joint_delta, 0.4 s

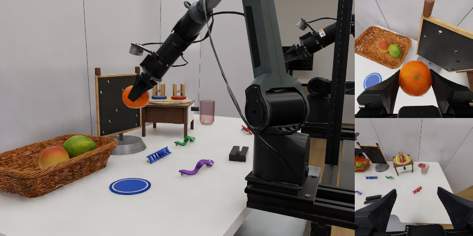R joints 2 0 -28 -2 61 0, 114 -307 280, 87 3 -49, 5 -100 4, 100. L joints -37 112 -80 45 52 -89, 427 138 183, 58 26 -77, 44 -90 3, 63. Camera -123 877 282, 48 -86 -18, -87 -49 0

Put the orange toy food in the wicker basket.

L565508499511528468495
